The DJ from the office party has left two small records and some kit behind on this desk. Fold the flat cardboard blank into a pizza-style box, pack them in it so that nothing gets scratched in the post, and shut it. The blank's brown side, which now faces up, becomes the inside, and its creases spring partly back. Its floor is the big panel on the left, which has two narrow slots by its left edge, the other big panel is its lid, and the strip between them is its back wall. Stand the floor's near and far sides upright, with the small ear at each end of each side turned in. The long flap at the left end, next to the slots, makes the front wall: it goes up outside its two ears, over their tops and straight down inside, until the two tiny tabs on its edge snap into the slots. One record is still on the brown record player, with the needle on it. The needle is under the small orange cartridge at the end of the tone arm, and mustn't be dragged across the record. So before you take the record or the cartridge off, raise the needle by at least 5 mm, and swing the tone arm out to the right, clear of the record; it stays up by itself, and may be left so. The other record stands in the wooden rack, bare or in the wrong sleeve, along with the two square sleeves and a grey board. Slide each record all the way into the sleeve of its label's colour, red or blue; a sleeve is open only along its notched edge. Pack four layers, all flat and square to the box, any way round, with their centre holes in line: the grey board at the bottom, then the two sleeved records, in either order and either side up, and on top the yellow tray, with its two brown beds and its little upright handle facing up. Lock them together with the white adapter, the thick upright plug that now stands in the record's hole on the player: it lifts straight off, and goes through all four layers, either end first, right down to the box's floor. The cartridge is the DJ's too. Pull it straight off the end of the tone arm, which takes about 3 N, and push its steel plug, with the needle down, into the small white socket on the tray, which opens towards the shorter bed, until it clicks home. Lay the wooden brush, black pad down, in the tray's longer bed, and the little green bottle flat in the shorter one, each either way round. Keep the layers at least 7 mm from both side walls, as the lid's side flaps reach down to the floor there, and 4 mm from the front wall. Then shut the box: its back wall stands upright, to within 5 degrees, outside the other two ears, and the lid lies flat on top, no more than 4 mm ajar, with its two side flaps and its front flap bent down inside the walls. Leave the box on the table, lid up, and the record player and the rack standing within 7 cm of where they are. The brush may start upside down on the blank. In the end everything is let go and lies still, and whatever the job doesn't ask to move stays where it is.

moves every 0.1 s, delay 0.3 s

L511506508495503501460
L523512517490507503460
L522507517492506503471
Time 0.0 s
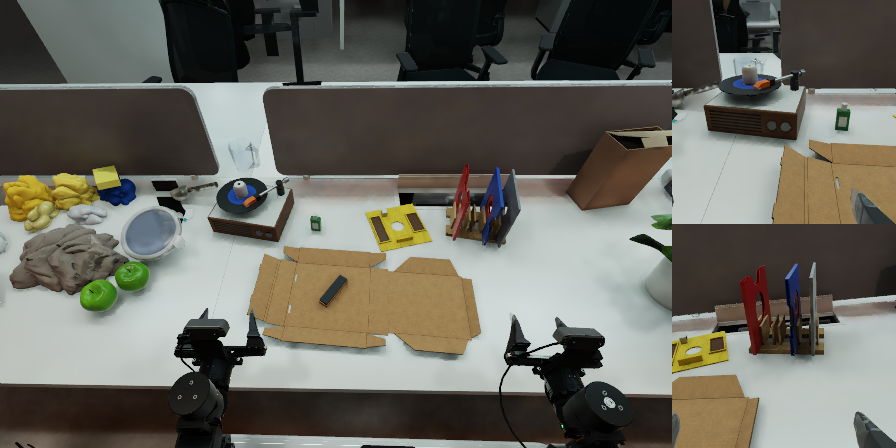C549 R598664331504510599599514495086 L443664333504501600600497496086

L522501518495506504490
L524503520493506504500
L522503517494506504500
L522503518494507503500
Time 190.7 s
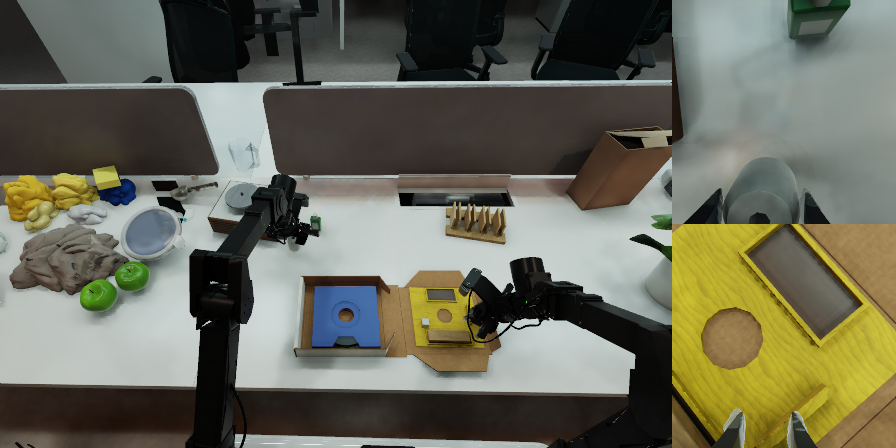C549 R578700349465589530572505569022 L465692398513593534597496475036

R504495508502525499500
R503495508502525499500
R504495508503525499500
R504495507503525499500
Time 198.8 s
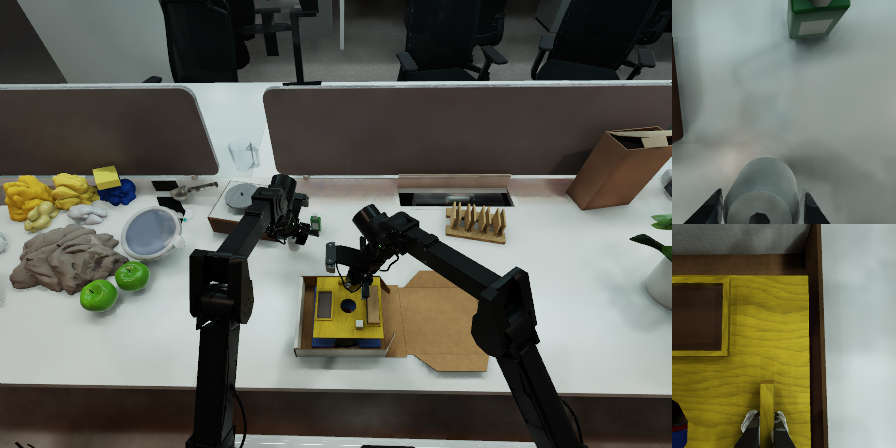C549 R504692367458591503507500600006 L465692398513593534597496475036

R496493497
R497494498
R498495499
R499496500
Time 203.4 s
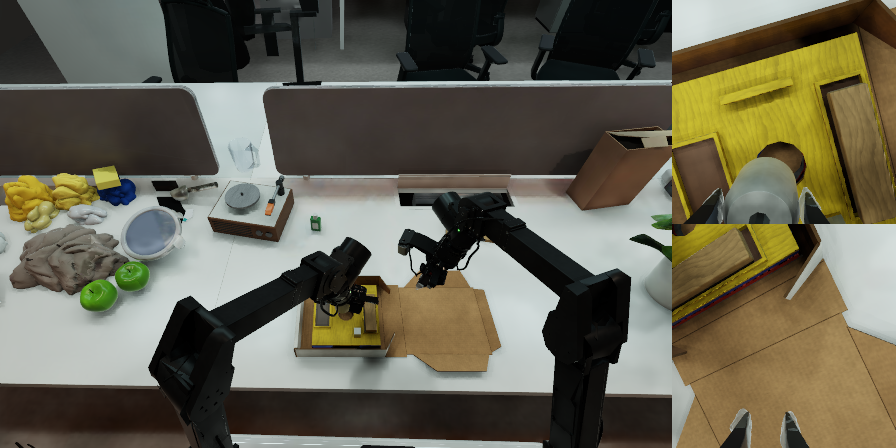C549 R547680358468594492548523584016 L499686347514593534596495474036

R508501499499502497500 L500507500
R505501499 L499506500
R504502500 L498505501
R504502500 L498505501
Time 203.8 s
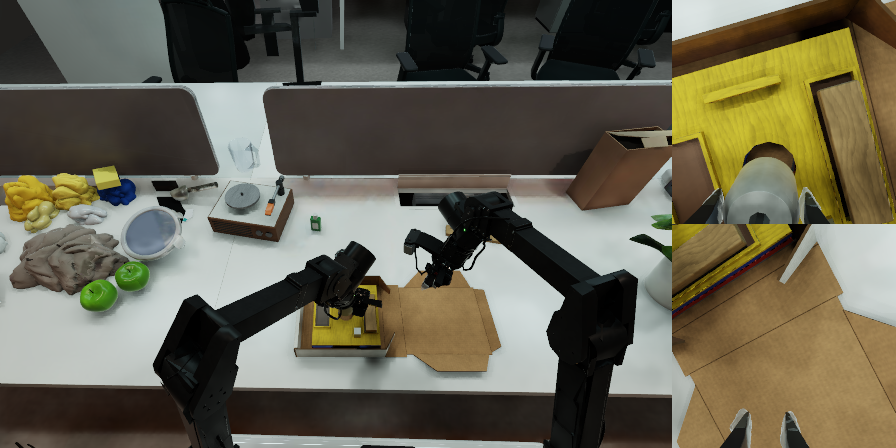C549 R550680357469595491551524583016 L501688347514593534596495474036

R504502500 L498505501
R504502500 L498505501
R503502500 L499503500
R502501500
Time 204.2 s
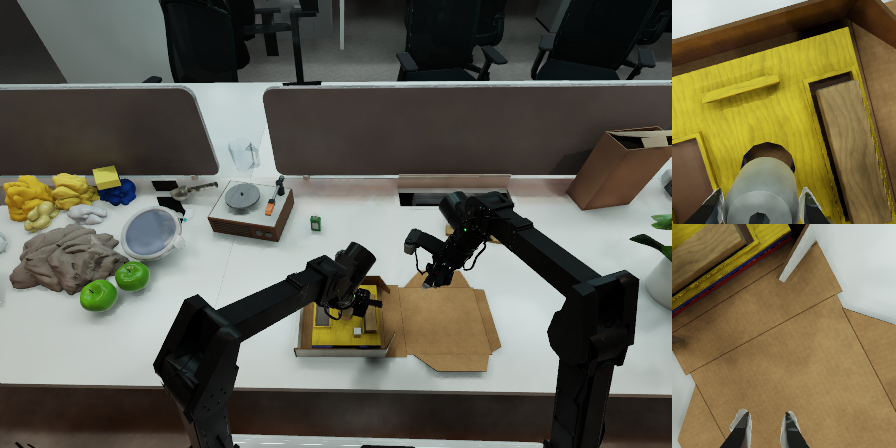C549 R550680357469595492551524583016 L501688347514593534597495474036

R501501499
hold
hold
hold
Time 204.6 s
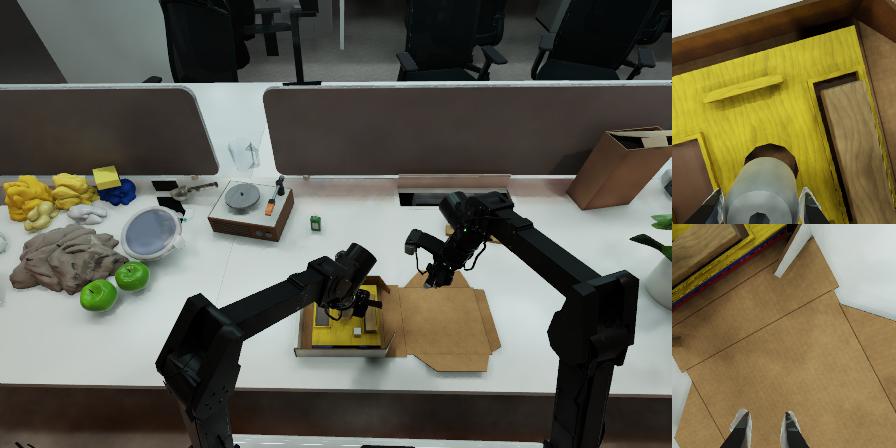C549 R551680357470595492552523582016 L501689347513593534597496475036

hold
L501505501499500499490
L502509501
L502511501
L502510500
L502509500
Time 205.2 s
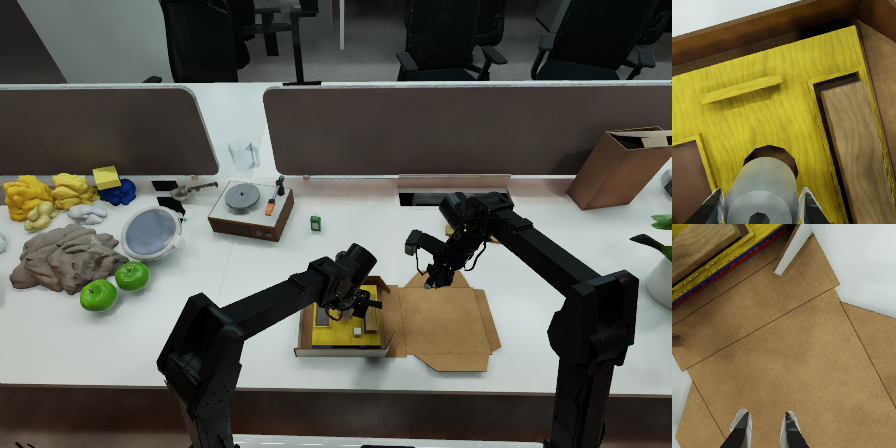C549 R551680357471595492552523582016 L501690347513593534597496475036

L501509500
L501509501
L501510500
L501510500
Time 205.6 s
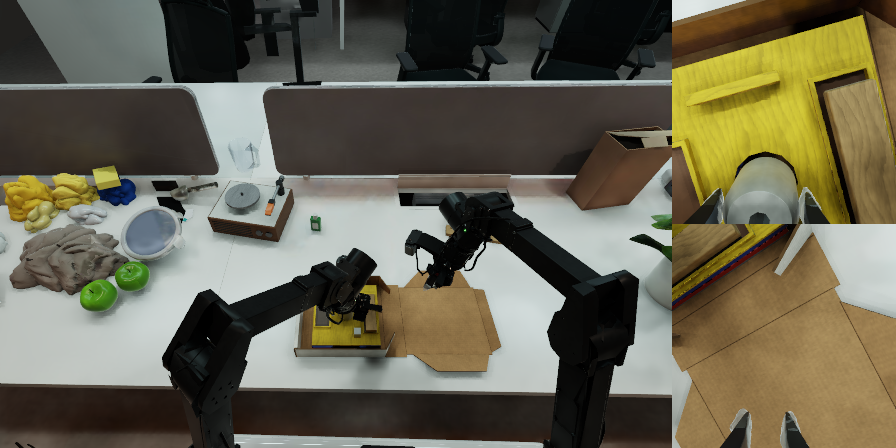C549 R551680357471595492552523582016 L501694347513593534597496475036

L501510500
L501506500
L502502500
L502501500499501499514
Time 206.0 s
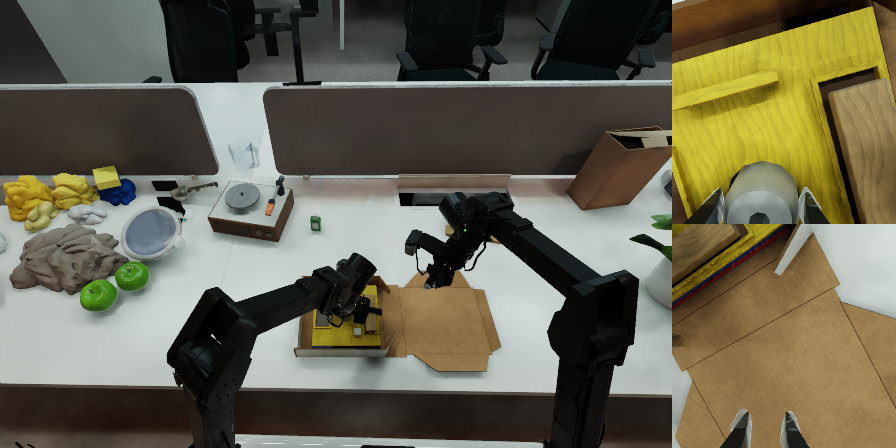C549 R551680357471595492552523582016 L501698347513593534597496475036

L501501500499501499512
L502501499499501499511
hold
hold
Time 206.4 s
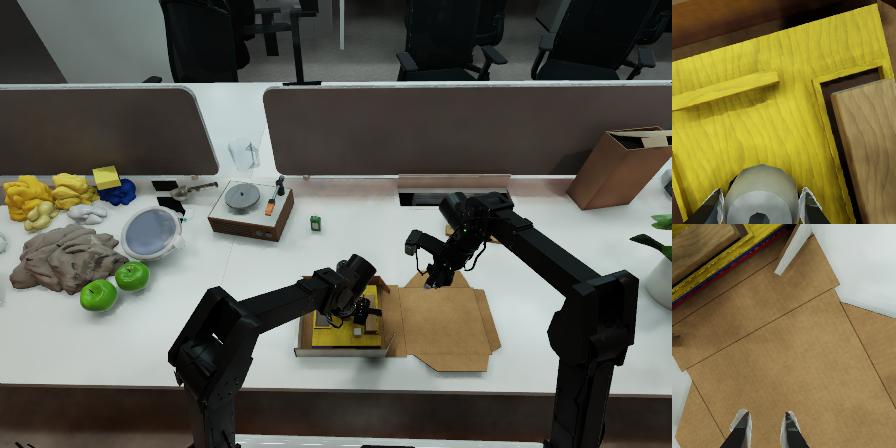C549 R551680357471595492552523582016 L501699347513593534597496475041

hold
hold
L500485500
L499470499
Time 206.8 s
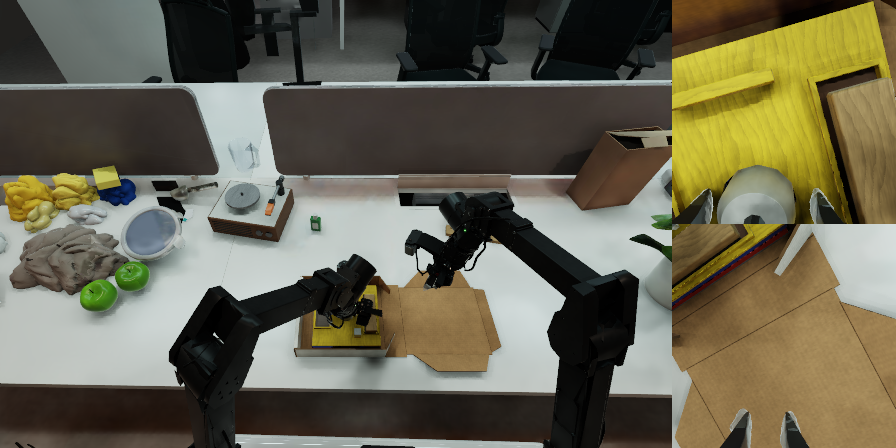C549 R551680357471595492552523582016 L502699347514593533597495475047

L488463513502499500482
L476465525504498500482
L469477531504497500488
L472484528503499500500
